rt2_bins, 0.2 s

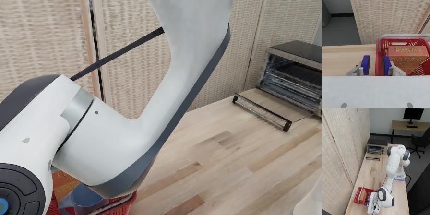R 358 550 228, 85 -2 -52, -4 -100 -2, 25. Camera -77 519 560, 72 -47 -51, -55 -84 1

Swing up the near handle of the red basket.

0 101 129 111 127 133 127 172
